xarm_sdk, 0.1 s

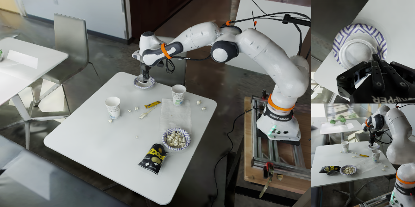R 776 -165 64, 7 -2 -100, -52 85 -5, 2. Camera 315 995 997, 24 -70 -67, -95 -31 0
arm.set_servo_cartesian([776.0, -165.0, 64.1, -176.9, 2.9, -148.7])
arm.set_gripper_position(20)

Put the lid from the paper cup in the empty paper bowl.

arm.set_servo_cartesian([777.0, -166.3, 51.7, -176.5, 3.7, -149.0])
arm.set_gripper_position(4)
